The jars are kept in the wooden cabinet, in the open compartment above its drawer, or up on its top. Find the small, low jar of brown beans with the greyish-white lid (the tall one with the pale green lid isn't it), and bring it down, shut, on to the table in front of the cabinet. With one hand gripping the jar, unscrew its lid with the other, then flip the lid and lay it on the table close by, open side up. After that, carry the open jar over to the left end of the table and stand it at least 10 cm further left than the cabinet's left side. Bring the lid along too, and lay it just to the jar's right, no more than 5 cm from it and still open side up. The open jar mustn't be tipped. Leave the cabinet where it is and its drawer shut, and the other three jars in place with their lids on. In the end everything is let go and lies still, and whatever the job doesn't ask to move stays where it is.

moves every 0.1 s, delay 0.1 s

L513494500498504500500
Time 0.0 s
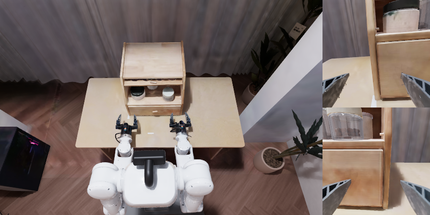C562 R533813403492512599600503508086e541789262 L443811400498512599600508501087e442788258

L526488500496507500500
L533483500496509500500
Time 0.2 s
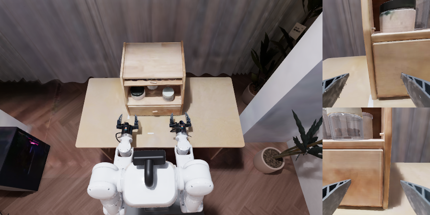C562 R533813403492512599600503508086e541789262 L448810400503516599600507496087e442788258

L534483500496509500500
L525485501498507501500
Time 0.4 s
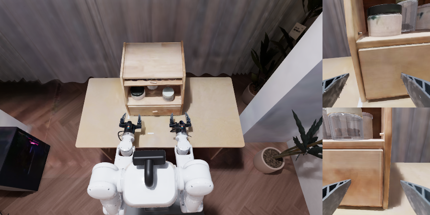C562 R533813403492512599600503508086e541789262 L453808400508519598599507491087e442788258

L526484500498507501500
L530485500496509500500
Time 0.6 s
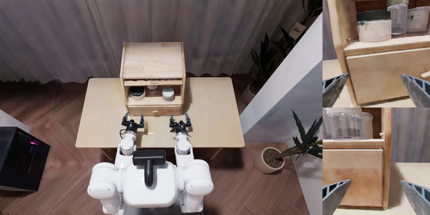C562 R533813403492512599600503508086e541789262 L460805400514522597599507484087e441789260

L527484501497508500500
L525485501497507500500
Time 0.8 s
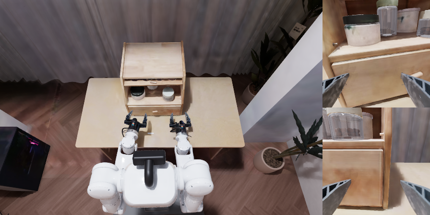C562 R533813403492512599600503508086e541789262 L466802401520525595597506478087e441789261

L531484500496509500500
L526485500498507500500
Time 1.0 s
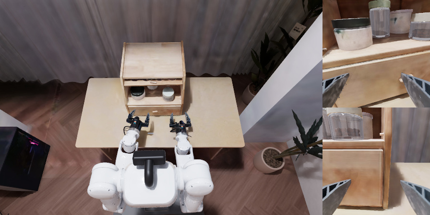C562 R533813403492512599600503508086e541789262 L472799401526528592596505472087e441790264

L525485500498507500500
L531486500496509501500
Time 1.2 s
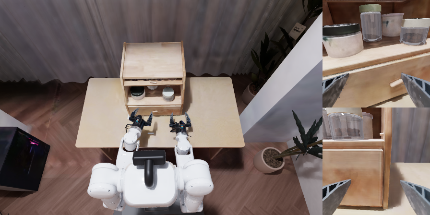C562 R533813403492512599600503508086e541789262 L477797401530530590594504467087e441790267

L526485501497507501500
L526486500497507500500
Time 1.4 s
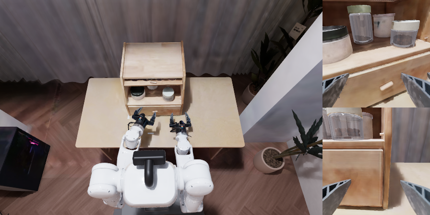C562 R533813403492512599600503508086e541789262 L483794401535533588592504462087e441791270

L531485500496508500500
L527485501498507500500
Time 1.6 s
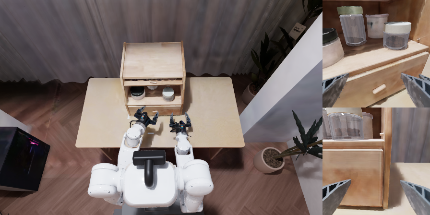C562 R533813403492512599600503508086e541789262 L487792401538535585591503458087e441791273

L526487505498507500500
L526492508497506500500
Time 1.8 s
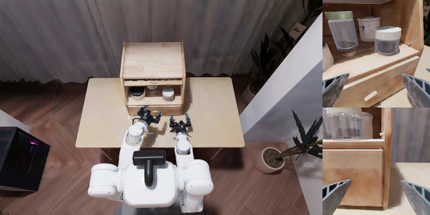C562 R533813403492512599600503508086e541789262 L493789402543537583588502453087e442791278

L525492508498505499500
L516497504498503500500
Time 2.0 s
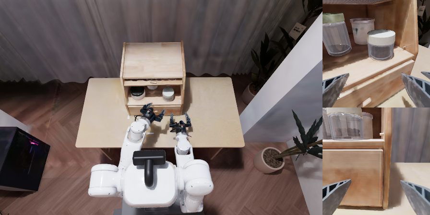C562 R533813403492512599600503508086e541789262 L499787404547538580586501449087e443791283

L510500507
L509502510
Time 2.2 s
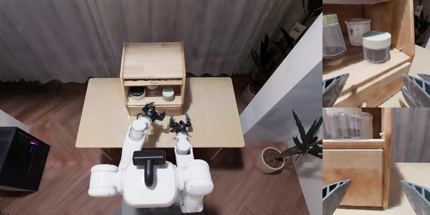C562 R533813403492512599600503508086e541789262 L501787405548539579586501448087e444791286

L508502511
L507502509
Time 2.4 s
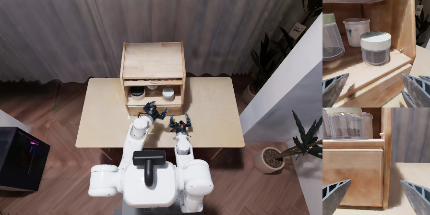C562 R533813403492512599600503508086e541789262 L503787407548539579585500448087e446791288

L505502507
L505501506
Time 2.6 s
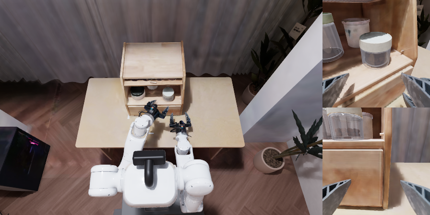C562 R533813403492512599600503508086e541789262 L504788409548539579585500448087e446791289

L505501506
L505501506
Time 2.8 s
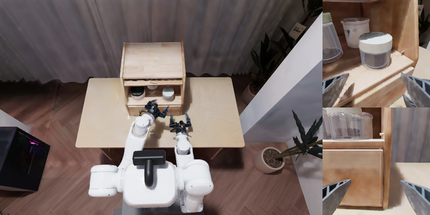C562 R533813403492512599600503508086e541789262 L505788410548539579586500448087e447790290

L504501505
L503501503
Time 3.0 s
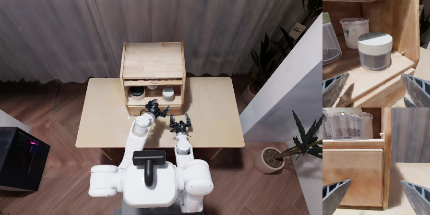C562 R533813403492512599600503508086e541789262 L505788411548539579586500448087e448790291

L502500501e506499500
hold
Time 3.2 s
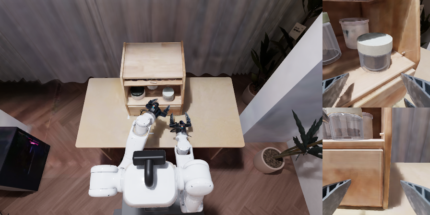C562 R533813403492512599600503508086e541789262 L506788411548539579585501448087e448790291

hold
hold
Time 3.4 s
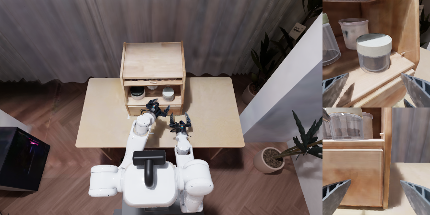C562 R533813403492512599600503508086e541789262 L506788411548539579585501448087e449790291

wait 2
L507502514
L514502527
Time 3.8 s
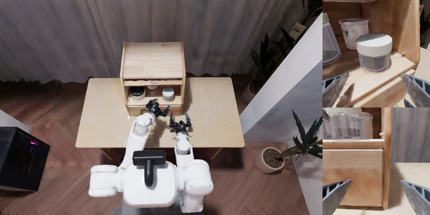C562 R533813403492512599600503508086e541789262 L506788412548539579585501448087e450790293

L510501520
L509504516
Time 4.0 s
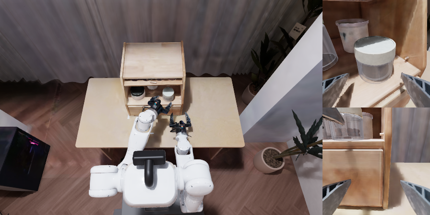C562 R533813403492512599600503508086e541789262 L509788418548539579585501448087e452789297

L511505519
L510503515
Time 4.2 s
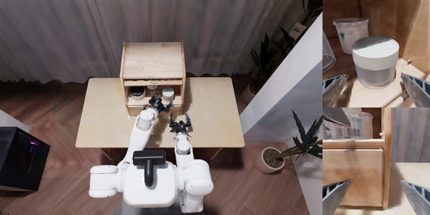C562 R533813403492512599600503508086e541789262 L511789421548539579585501448087e453788300

L508504512
L508503512
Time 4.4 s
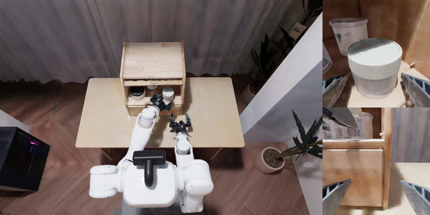C562 R533813403492512599600503508086e541789262 L513790425548539579586501448087e455786303

L507502511
L505502509
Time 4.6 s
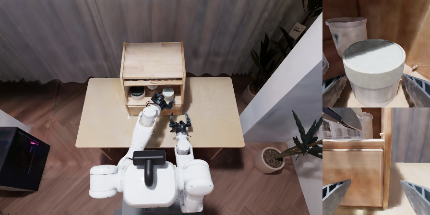C562 R533813403492512599600503508086e541789262 L514791427548539579585501448087e456785305

L504501507
L502500503500501500460
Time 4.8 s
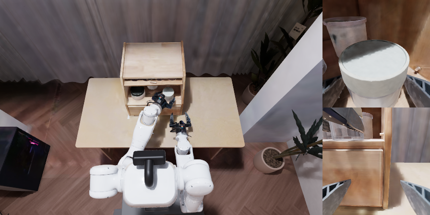C562 R533813403492512599600503508086e541789262 L515791428548539579585501448087e456785306

L501500501500501500460e495500504
L500500501500500500460
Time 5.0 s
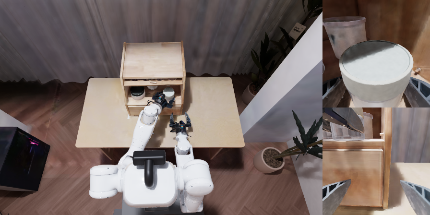C562 R533813403492512599600503508086e541789262 L515791429548539579585500448078e456785306

L500500500500500500460
L500500500500500500460
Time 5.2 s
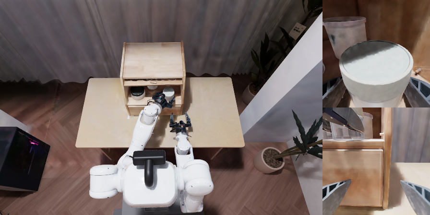C562 R533813403492512599600503508086e541789262 L515791429548539579585500448078e455785307

L499494498
L497488497
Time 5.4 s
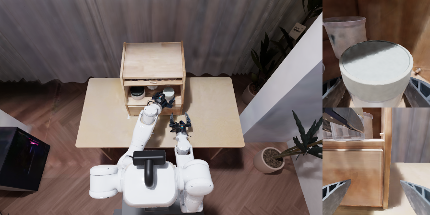C562 R533813403492512599600503508086e541789262 L515791428548539578585500448078e455785307

L498489498
L500493500
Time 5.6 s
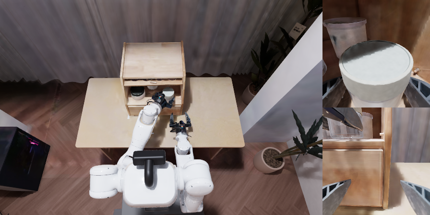C562 R533813403492512599600503508086e541789262 L515789428548540578585500448078e455785307

L500497500
L500497500
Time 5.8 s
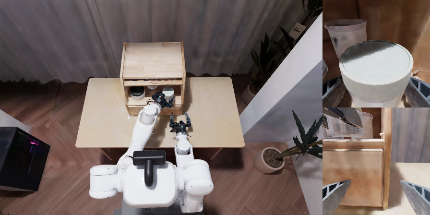C562 R533813403492512599600503508086e541789262 L515789428548539578585500448078e455785307

L500497500
L500497500
L501498500
hold
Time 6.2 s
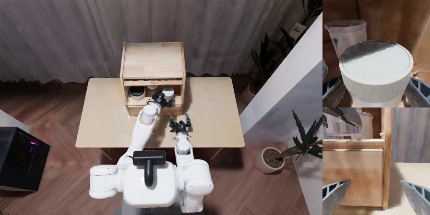C562 R533813403492512599600503508086e542789261 L515788428548539578585500448078e454785306

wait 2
R503497493499498496500 L492498488500502500490
R506494485499496492500 L484497475500505500490
R505496488499497494500 L486499482500503500490
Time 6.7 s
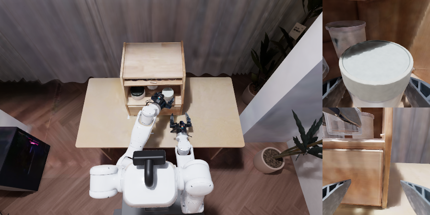C562 R534812401490513599599497510086e543788259 L512788423551539577583500445078e452786304

R506496487498497493500 L487498482501503500490
R508492482498496490500 L484498474500505500490
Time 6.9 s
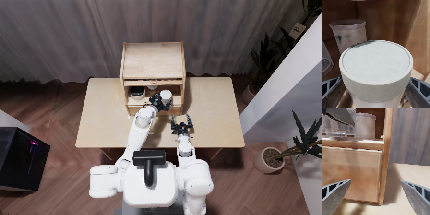C562 R535811398489515598599493513086e546787256 L510787419553539576582500443078e447788301

R509492481498496490500 L482500474500504500490
R508493481498495490500 L482496475500504500490
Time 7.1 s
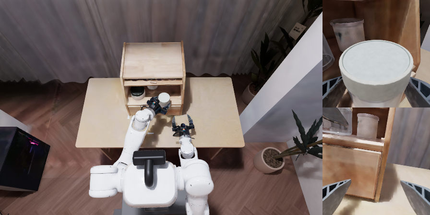C562 R537809395487517598598485516086e550785253 L506787413555539574580500440078e443789297

R509492479498495489500 L481497472500505500490
R509493481498496490500 L481497475501504500490
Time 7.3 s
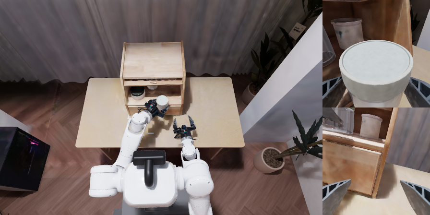C562 R539808390485519597596478519086e553783250 L503787407558539571577500437078e439790293

R508492481498496490500 L483500474500505500490
R508491479498495489500 L482501471500507500490
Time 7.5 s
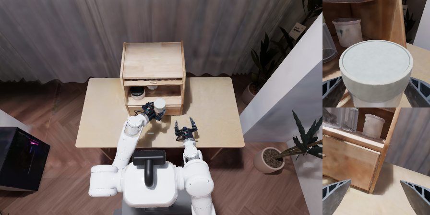C562 R540807388484521596594473522086e556781247 L500787403560539570576500435078e435790289

R508493481498495490500 L483502475501506500490
R505497489502493475500 L489513478500510500490
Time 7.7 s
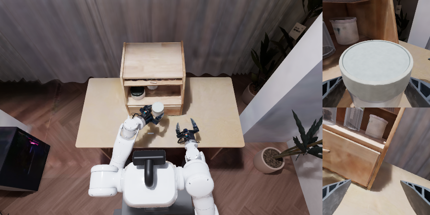C562 R542804383481524595590465526086e561777243 L496788396564539566571500430078e428790285

R502499497506489458500 L496523477500515500490
R497501499505491470500 L494522486499510501490
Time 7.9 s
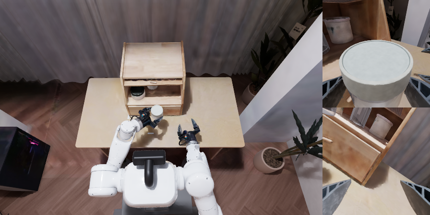C562 R543804382482524595578444529086e565775243 L497790392570538560565501424078e424789283

R497502499505491469500 L498525488499510501490
R498502499506489456500 L503529486500515500490
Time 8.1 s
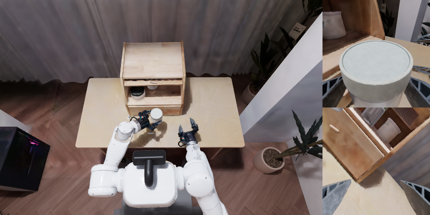C562 R543804382482524595560426530086e571774244 L496794388575539554559501419078e420788282

R498502499504492470500 L501525491499511501490
R498502499505492471500 L500524491499511501490
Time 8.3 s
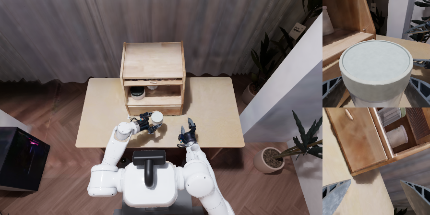C562 R543804382482524595531409529086e578771247 L497801385580539545549501413078e417787284

R500501499507489457500 L503528486499516500490
R498501500504492471500 L500525491498510501490
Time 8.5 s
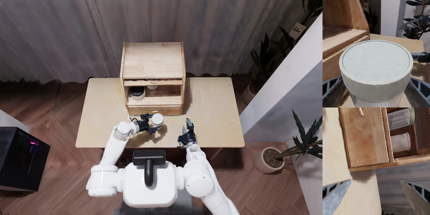C562 R543804382482524595497403524086e582769249 L498806382585539535537501407078e415786286

R498501500504492470500 L501524491499510500490
R499501500507489456500 L504529485500516500490
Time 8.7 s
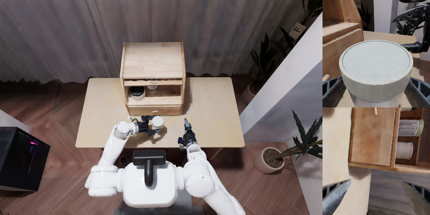C562 R543804382482524595476405519086e587766252 L499809380588538529530501405078e414785288

R498501500504492471500 L500525491499511501490
R498502500504492471500 L500524491499510501490
